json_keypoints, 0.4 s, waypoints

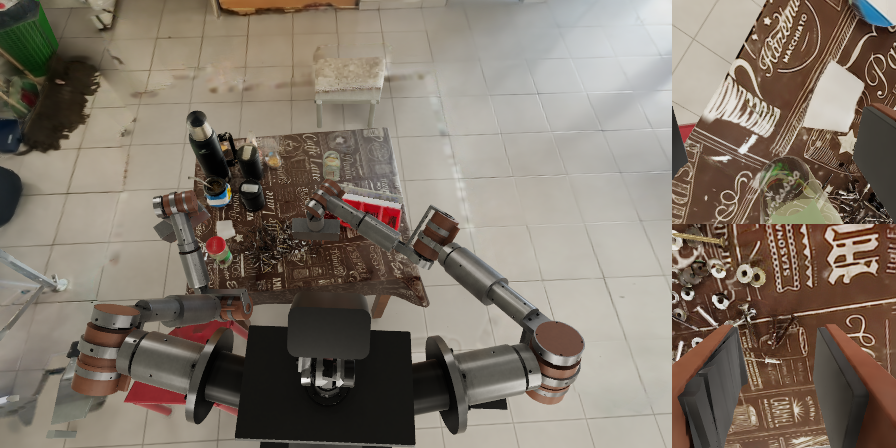R 458 59 80, 15 1 -99, 0 -100 -1, 30. L 457 457 130, 27 3 -96, 61 -78 14, 72. Camera -128 -4 1332, 46 0 -89, 3 -100 2
{"right": {"points": [439.7, 57.4, 198.4, 458.1, 84.0, 80.1, 458.4, 33.9, 79.5]}, "left": {"points": [425.3, 453.7, 245.3, 485.2, 421.6, 136.3, 429.0, 493.0, 123.0]}}

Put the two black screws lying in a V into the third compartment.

{"right": {"points": [440.9, 52.3, 146.8, 459.2, 78.4, 28.6, 459.6, 29.6, 28.0]}, "left": {"points": [425.1, 453.8, 245.3, 485.2, 421.5, 136.3, 429.0, 493.0, 122.9]}}
